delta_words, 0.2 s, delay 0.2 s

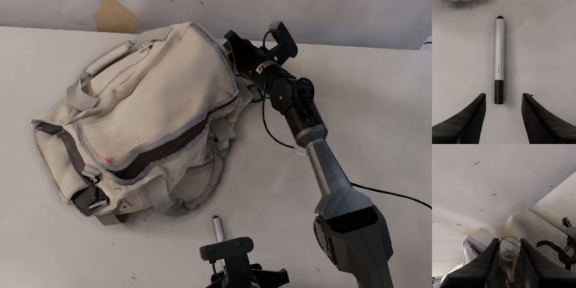R 38 772 569, -46 45 77, 51 84 -18, 23. L 35 827 106, -8 91 40, 97 -1 22, 40. Camera 895, 0 91 41, 100 0 0

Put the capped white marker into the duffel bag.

R right 3 down 1 away 1 tipright 1 close 23 L left 6 away 4 tipaway 1 ccw 1 tipleft 1 open 1
